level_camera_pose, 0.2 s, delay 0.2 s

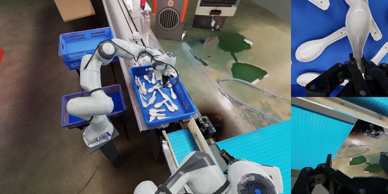R 370 646 127, 42 85 31, -59 0 80, 88. L 169 1014 857, -4 100 -2, -18 1 98, 13. Camera 1051, 0 81 59, 100 0 0
R593662282542585531441500580088 L542753464496600498482501598013

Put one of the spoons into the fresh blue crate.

L548756464500600498481502598000
